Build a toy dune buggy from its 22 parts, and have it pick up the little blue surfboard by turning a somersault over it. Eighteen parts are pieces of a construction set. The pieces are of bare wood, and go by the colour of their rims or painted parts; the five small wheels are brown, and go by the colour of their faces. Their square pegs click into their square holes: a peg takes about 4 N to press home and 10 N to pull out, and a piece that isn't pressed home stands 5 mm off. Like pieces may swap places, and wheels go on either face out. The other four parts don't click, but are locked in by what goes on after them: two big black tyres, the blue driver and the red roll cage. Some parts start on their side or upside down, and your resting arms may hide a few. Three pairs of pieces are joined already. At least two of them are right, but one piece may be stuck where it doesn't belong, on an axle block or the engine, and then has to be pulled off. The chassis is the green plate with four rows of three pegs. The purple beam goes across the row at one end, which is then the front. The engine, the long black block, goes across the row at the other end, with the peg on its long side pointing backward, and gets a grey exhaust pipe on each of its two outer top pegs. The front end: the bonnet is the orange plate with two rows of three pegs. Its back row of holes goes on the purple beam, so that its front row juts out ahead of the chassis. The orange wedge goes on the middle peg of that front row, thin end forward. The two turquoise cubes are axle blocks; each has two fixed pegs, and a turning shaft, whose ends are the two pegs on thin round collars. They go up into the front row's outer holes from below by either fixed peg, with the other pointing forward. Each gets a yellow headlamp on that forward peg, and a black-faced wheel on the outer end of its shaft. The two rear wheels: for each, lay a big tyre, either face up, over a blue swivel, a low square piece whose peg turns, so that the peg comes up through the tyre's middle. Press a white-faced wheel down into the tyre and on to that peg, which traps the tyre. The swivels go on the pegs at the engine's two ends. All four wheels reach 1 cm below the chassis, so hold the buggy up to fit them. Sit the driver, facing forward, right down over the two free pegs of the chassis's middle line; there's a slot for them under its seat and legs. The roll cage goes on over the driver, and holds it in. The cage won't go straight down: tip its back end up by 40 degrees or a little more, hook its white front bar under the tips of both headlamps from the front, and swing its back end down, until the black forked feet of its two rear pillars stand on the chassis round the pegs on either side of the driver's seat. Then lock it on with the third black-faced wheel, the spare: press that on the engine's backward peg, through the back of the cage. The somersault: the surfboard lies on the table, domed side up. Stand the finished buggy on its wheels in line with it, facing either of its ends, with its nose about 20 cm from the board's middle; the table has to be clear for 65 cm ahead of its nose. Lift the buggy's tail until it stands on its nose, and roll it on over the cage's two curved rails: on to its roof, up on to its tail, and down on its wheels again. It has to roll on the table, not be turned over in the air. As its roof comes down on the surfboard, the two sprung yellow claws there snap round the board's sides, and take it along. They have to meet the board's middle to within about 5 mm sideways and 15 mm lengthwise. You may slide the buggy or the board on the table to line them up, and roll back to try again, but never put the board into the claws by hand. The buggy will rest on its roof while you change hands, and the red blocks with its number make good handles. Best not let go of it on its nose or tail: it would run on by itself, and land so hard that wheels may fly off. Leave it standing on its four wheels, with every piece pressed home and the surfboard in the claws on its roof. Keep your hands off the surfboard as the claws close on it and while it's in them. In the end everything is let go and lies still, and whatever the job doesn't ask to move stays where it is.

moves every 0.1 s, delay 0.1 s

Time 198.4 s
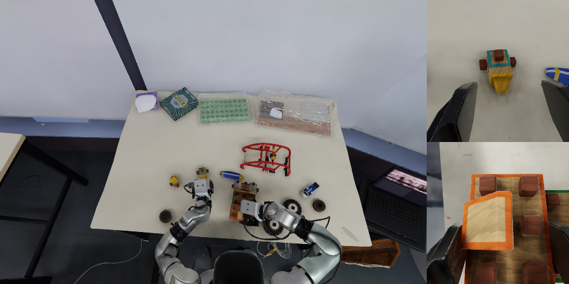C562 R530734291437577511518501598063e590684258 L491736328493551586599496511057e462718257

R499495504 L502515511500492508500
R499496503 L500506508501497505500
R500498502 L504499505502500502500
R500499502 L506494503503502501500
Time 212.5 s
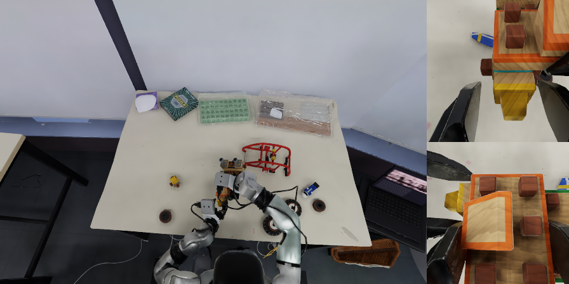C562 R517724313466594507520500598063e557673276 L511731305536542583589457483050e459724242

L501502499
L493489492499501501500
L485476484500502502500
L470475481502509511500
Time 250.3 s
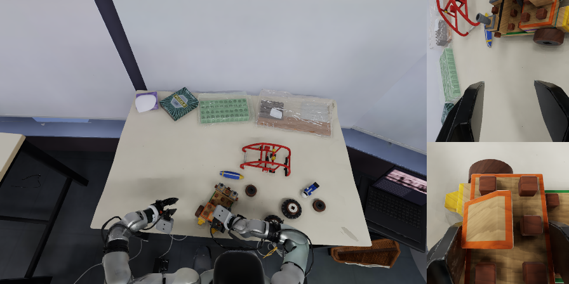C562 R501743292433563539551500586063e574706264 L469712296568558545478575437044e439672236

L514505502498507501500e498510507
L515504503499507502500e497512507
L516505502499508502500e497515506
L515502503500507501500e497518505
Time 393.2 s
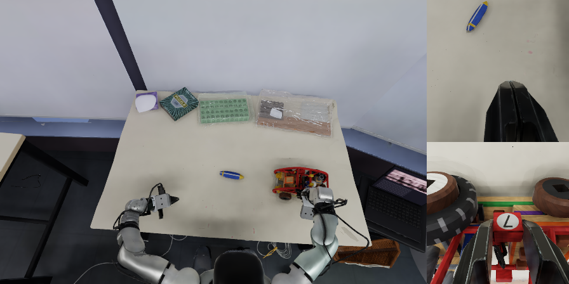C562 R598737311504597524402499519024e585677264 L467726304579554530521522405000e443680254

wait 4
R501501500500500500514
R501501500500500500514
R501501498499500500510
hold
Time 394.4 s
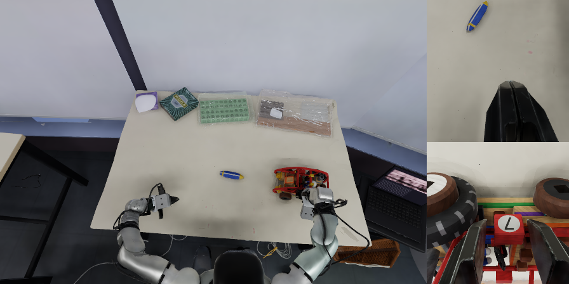C562 R598737311504597524402499519036e585676263 L467726304579554530521522405000e443680254

R472465494501498509500
R446480499501495519500
R424492503502493528500
R418495505503494532500
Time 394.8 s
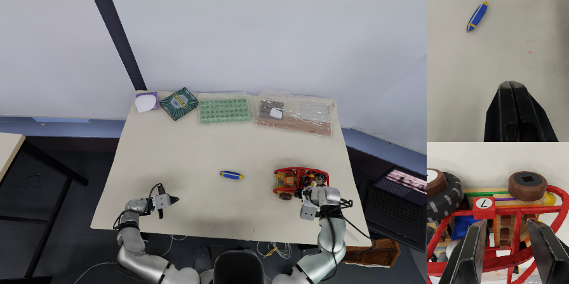C562 R587728310490596525402486516036e587672260 L467726304579554530521522405000e443680254

R414494503503496535500
R413489502503498536500
R412481500502500538500
R415475499501501539500
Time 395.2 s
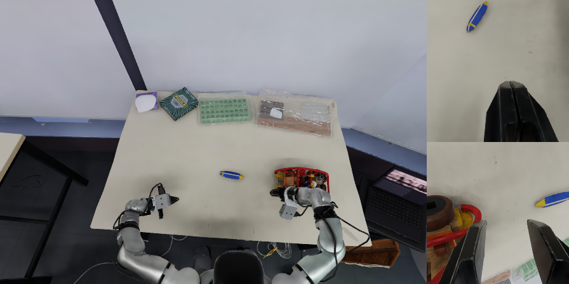C562 R559728310454585527415450513036e588675260 L467726304579554530521522405000e443680254

R421467498499503541500
R425462498498504541500e501518501
R434456499497506541500e502518500
R439450500497507541500
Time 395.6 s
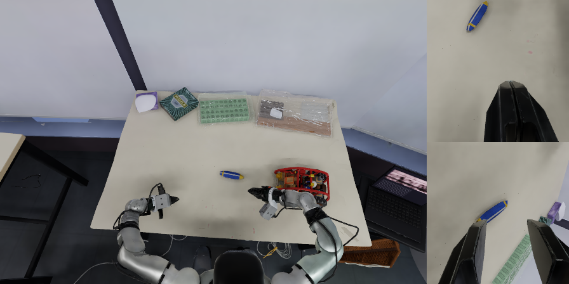C562 R535721310424558529445419519036e588679260 L467726304579554530521522405000e443680254

R450444502496509540500
R458446502493510540500
R469447504491511539500
R476448505490511539500
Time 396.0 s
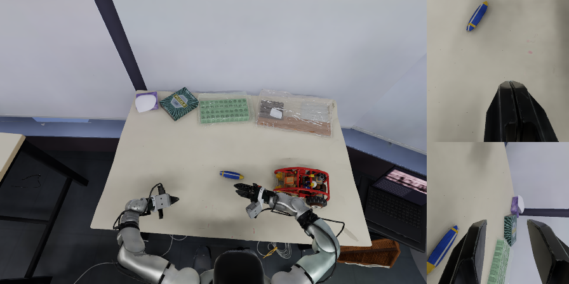C562 R521706311410523537487405529036e589684260 L467726304579554530521522405000e443680254

R487450507489512538500
R493452508488512537500
R502455511487513536500
R507459511487512536500e500517497
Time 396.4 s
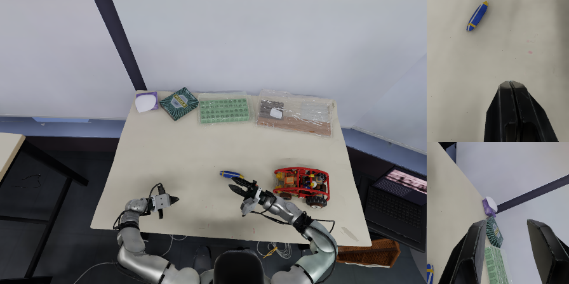C562 R518695314413495548526411538036e588688259 L467726304579554530521522405000e443680254

R514464512486512536500e501519495
R519466512486512536500
R525469512486513535500
R528477511485512535500
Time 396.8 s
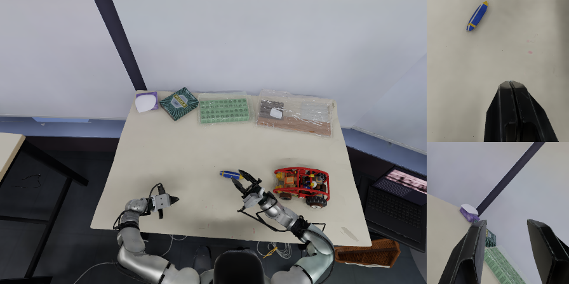C562 R524686319432471567568440543036e589694257 L467726304579554530521522405000e443680254

R532484510484511535500
R535488509484511535500
R538493507484511535500
R539498505485510535500
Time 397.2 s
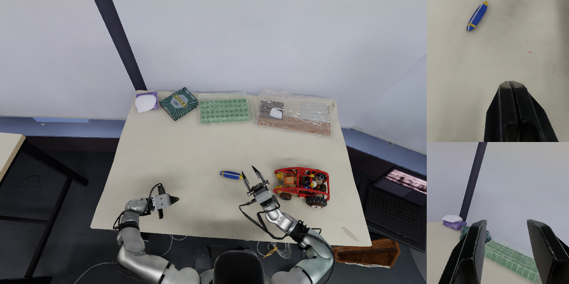C562 R536685323457464583590480538036e589698254 L467726304579554530521522405000e443680254

R541504503485510535500
R542507501485510535500
R542512497486509535500e501520479
R541516495487509536500e500521477
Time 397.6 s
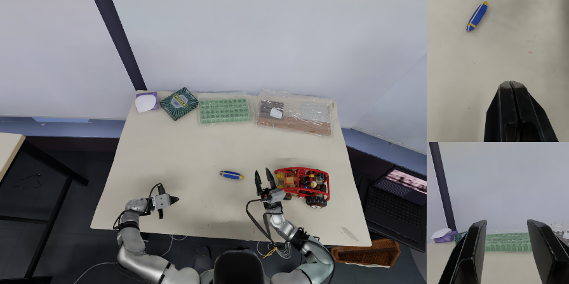C562 R551692323483470594594523524036e590703248 L467726304579554530521522405000e443680254

R541518491488509536500
R541518489489509535500
R540524484490509536500
R538526481491509537500
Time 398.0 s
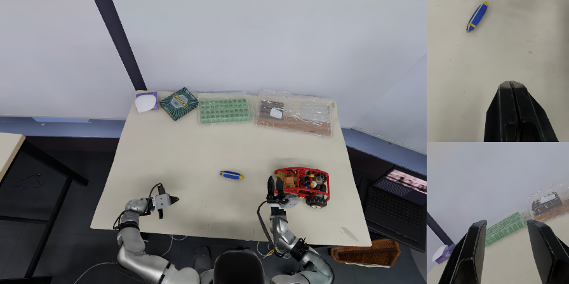C562 R565703319505484599578562506036e590709239 L467726304579554530521522405000e443680254

R537527477493510538500
R537527474494510537500
R536528470496510538500
R536528467498510537500e490510453
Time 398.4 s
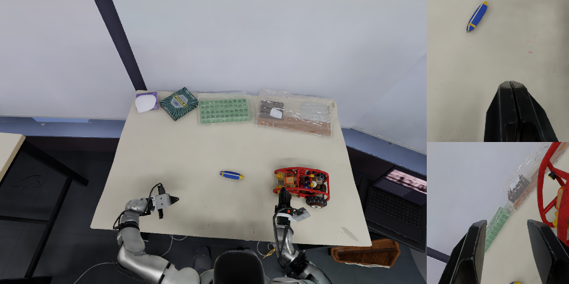C562 R576715311520498598549586491036e588713229 L467726304579554530521522405000e443680254

R535529462501511538500e480513444
R534527459504511537500
R527518477506508526500
R521512496507505514500
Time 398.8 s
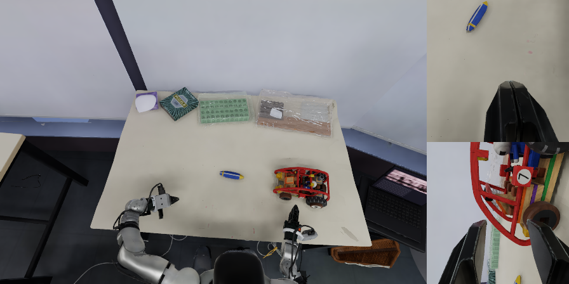C562 R587730297534513593503599485036e580719212 L467726304579554530521522405000e443680254

R515506512504500502500
R510508514
R506502509e494506509
R503500502e493504502
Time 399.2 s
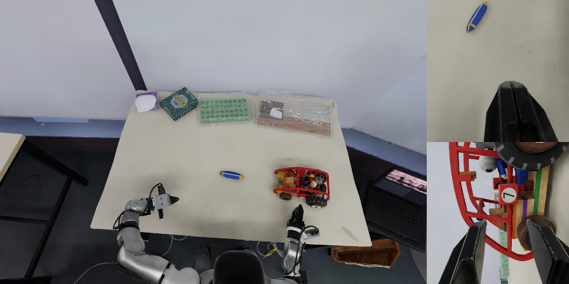C562 R593734301535511593495599490036e570724212 L467726304579554530521522405000e443680254

R501498498
R500495498
R499495498
R499495498
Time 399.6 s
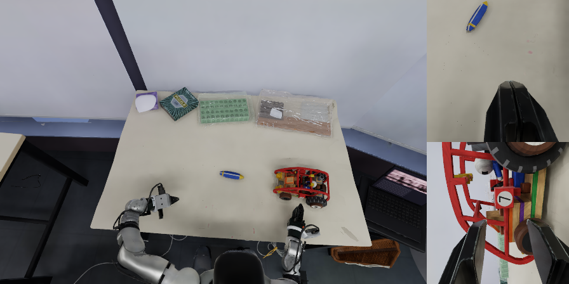C562 R593735301535512593495599489036e569725213 L467726304579554530521522405000e443680254

R499495499
R499497499
hold
hold
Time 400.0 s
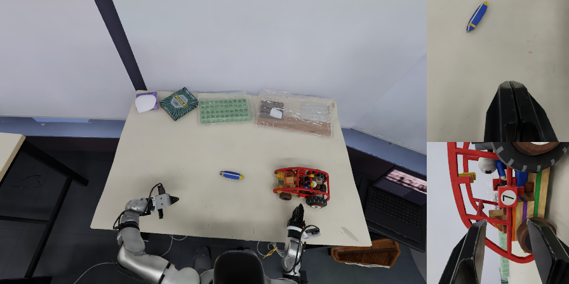C562 R593733300535511593496599490036e569725212 L467726304579554530521522405000e443680254

hold
hold
R506502508502501499506
R511504515503502498506
R511506514502502499500
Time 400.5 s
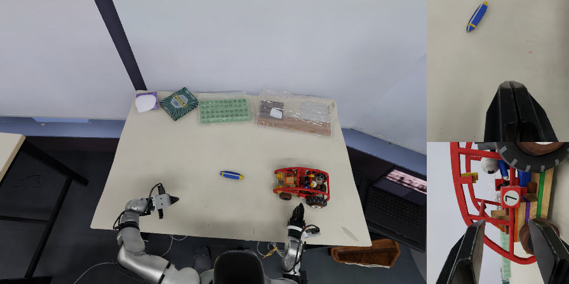C562 R593733302535508593496600492040e569725214 L467726304579554530521522405000e443680254

R510507511502502499500e491506515
R508505512503501499500e489507516
R507505513503500498500
R505504509
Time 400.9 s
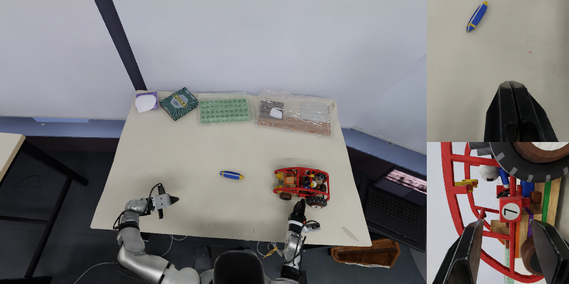C562 R597734307537503593498600497041e567727220 L467726304579554530521522405000e443680254

R503504507
R503501507501500499500e491504511
R503500509502500499500e489504513
R503502507
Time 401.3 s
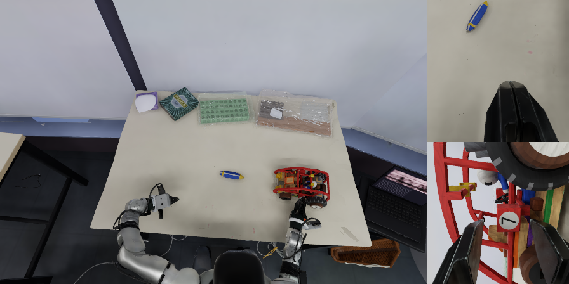C562 R597735310537502593498600499041e566728223 L467726304579554530521522405000e443680254

R504501506
R501501507501500500500
R500499506e495501508
R500500504e495501506
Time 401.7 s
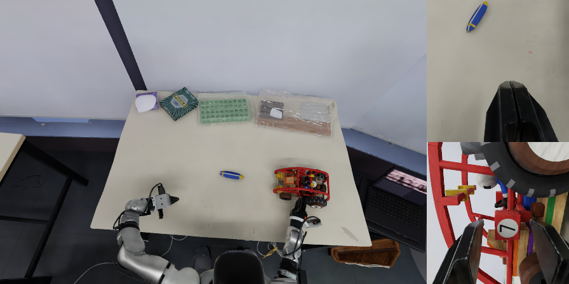C562 R599735311537501593499600499041e564729226 L467726304579554530521522405000e443680254

hold
R499500502
R498499502
R497499502
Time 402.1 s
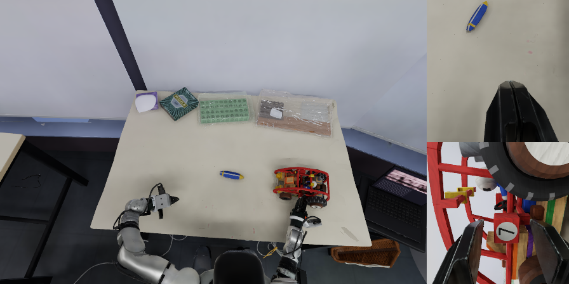C562 R599736311538501593500600499041e563729227 L467726304579554530521522405000e443680254

R498499502
R498499502
R498500501
hold
hold
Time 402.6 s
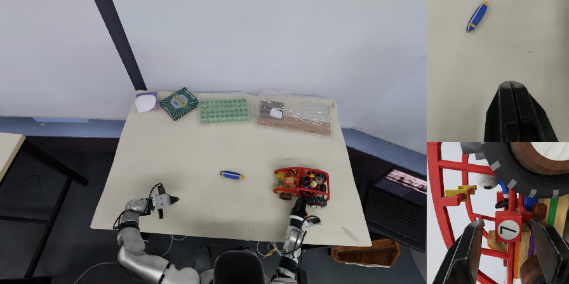C562 R599735312537500593499600500041e563729227 L467726304579554530521522405000e443680254

R500500500500500500466
R500500500500500500467
R500500500500500500480
R500500500500500500487
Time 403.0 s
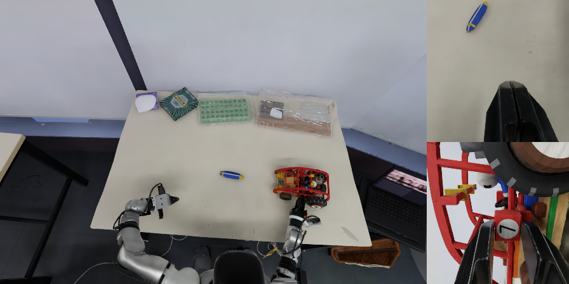C562 R599736312537500593499600500022e563729227 L467726304579554530521522405000e443680254

R500500500500500500487
R500500500500500500487
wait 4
R498495501500500492490
R495491502499499485490
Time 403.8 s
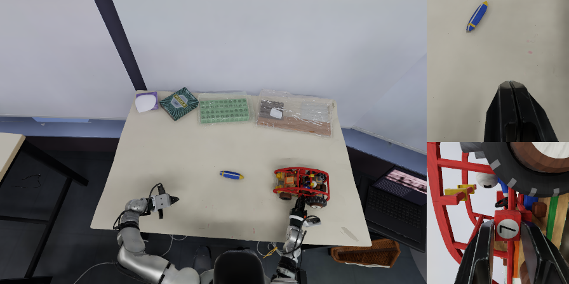C562 R599735312537500593500600500022e563729227 L467726304579554530521522405000e443680254

R492487502498500478490
R491486502497500476490
R488485502497500476490
R485484502497500477490
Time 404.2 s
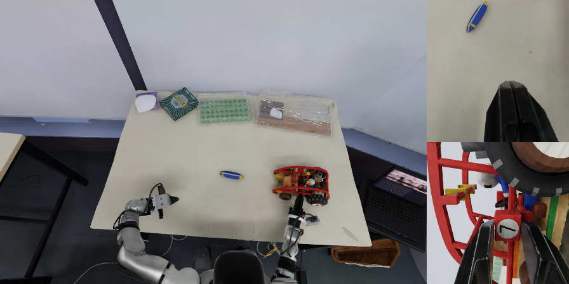C562 R595732313536496593524597495022e563729227 L467726304579554530521522405000e443680254

R484483502497501477490
R483483502497501476490
R481484503497500476490
R480485503497500476490
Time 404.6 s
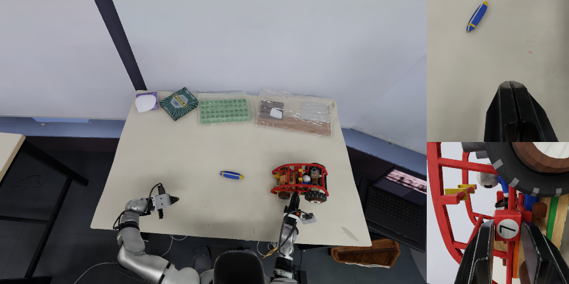C562 R591728313534492594545589491022e563729226 L467726304579554530521522405000e443680254

R480486503497500476490
R479487503497501477490
R478489503497500477490
R478490503497501477490
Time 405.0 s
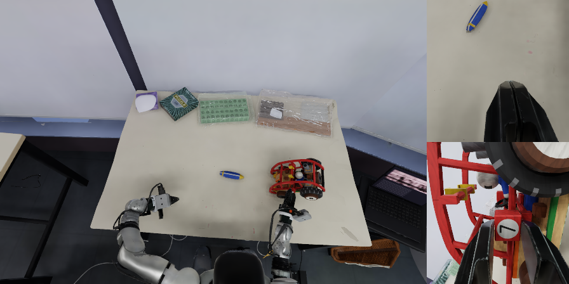C562 R584724315532488594566574487022e562729226 L467726304579554530521522405000e443680254

R476492503496500477490
R477494503496500477490
R476495504496500477490
R476496504496500477490
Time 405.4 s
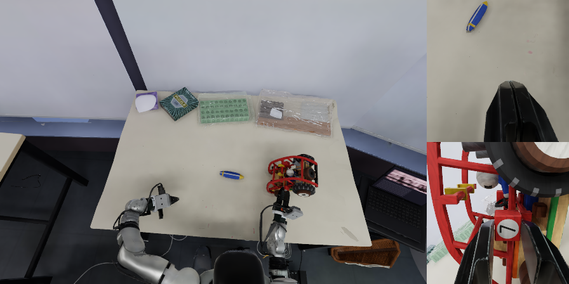C562 R575722316528485595584551483022e561729227 L467726304579554530521522405000e443680254

R476498504496500477490
R476500504496500477490
R476502503496500477490e494501503
R476503503496500477490e494501504
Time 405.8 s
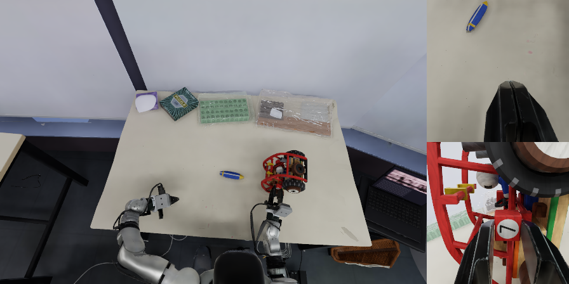C562 R567721318523483596595527482022e561729228 L467726304579554530521522405000e443680254

R476504504496501477490
R476505504496501477490
R477507504496501477490
R477508504495500478490
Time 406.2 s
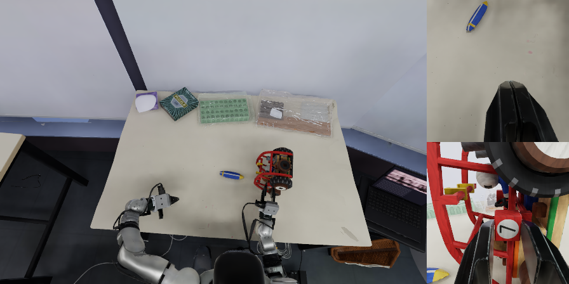C562 R560722319519483597598503481022e560729229 L467726304579554530521522405000e443680254

R478509504495500478490
R478511504495500478490
R479512503496501477490
R480513503496501477490
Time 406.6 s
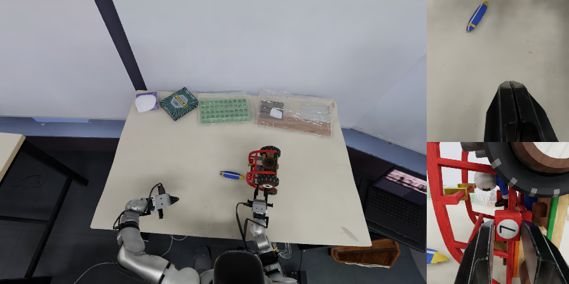C562 R552725321514484598595474482022e559729232 L467726304579554530521522405000e443680254

R481514503495501478490
R482514503495501478490
R483514503496501478490
R485515502496501478490
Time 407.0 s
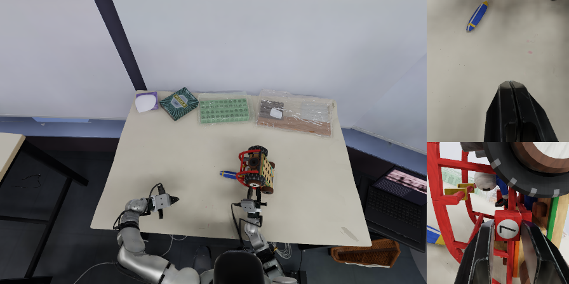C562 R545729322509486599584449485022e559729235 L467726304579554530521522405000e443680254

R486514502496501479490
R487512502496502480490
R491508502497502486490
R493507501497501487490
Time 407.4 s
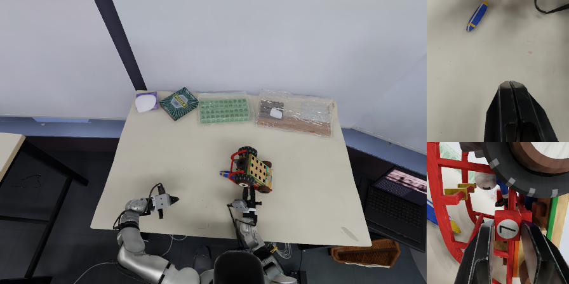C562 R541732323506488599572432487022e558729237 L467726304579554530521522405000e443680254

R493506501497501487490
R492506501497501486490
R495504501498501490490
R495503501498501490490
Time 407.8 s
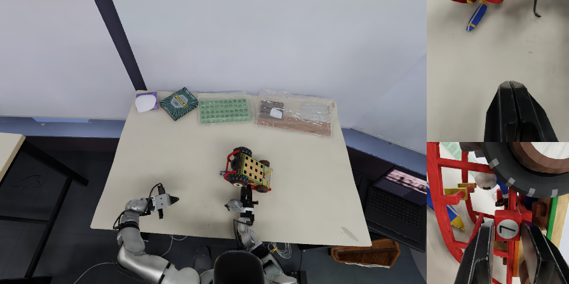C562 R538734323504490599561421489022e557728238 L467726304579554530521522405000e443680254

R494503501497501489490
R493503502497501486490
R495503501498501490490
R498502501499501494490
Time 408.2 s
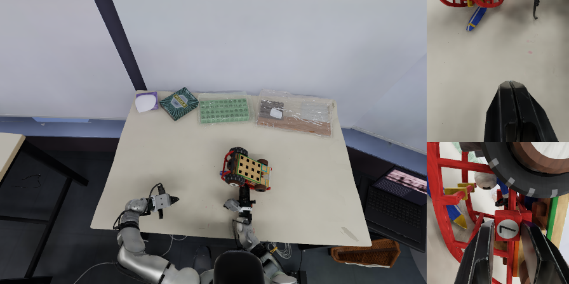C562 R536734324503492600550414491022e556728240 L467726304579554530521522405000e443680254

hold
hold
hold
hold
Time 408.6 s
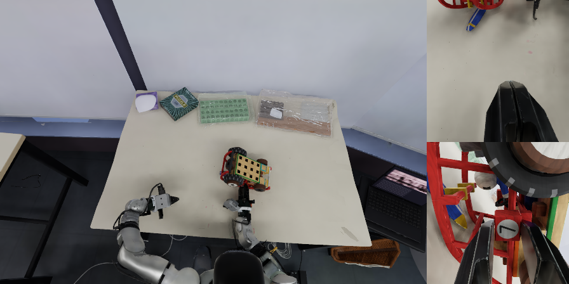C562 R536735324503492600549413491022e556728240 L467726304579554530521522405000e443680254

hold
hold
hold
R498502501498502495490
R495503502496503491490
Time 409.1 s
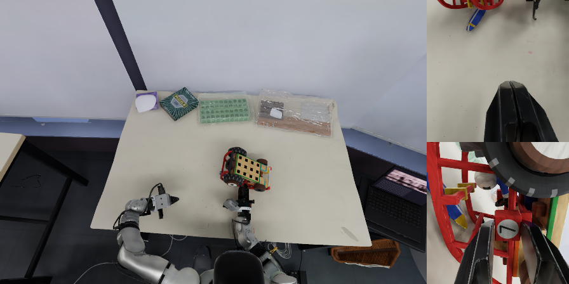C562 R535735324504492600548413491022e556728240 L467726304579554530521522405000e443680254

R492503502496503487490
R492504501496502486490
R492505501496501485490
R492504501496500485490
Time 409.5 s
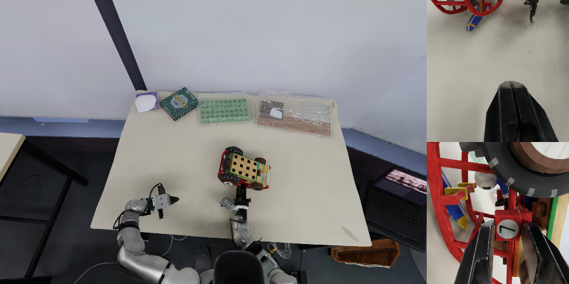C562 R532735325505496600533406494022e553727243 L467726304579554530521522405000e443680254

R492505501496500485490
R492505501496500486490
R493507500496500486490
R493508499495500486490
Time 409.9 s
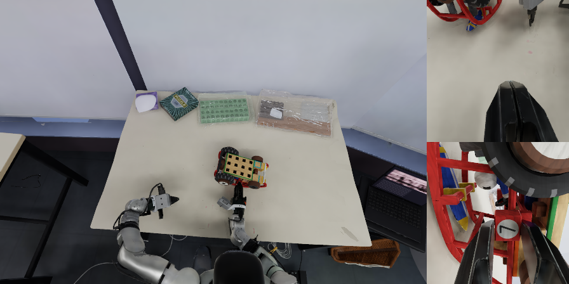C562 R530735326505498600516401498022e552726246 L467726304579554530521522405000e443680254

R495507499496500490490
R495507499495501490490
R495507498495501489490
R496507498495501492490
